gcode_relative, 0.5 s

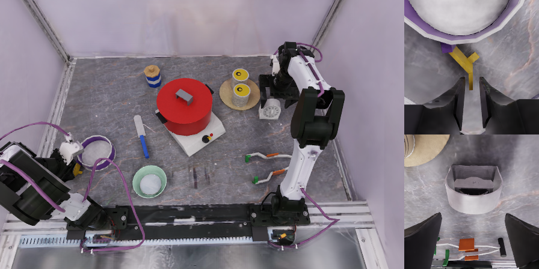R 408 -338 96, 16 1 -99, -4 -100 -2, 87. L 155 426 37, 33 -35 -88, -72 -69 0, 21. Camera -150 -31 903, 47 -2 -88, -2 -100 1

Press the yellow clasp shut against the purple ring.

T1 G91 G1 X0.0 Y0.0 Z0.0 A0.0 B0.0 C0.0 S87.2
T2 G91 G1 X0.7 Y0.1 Z-0.2 A-0.1 B-0.1 C0.2 S21.5
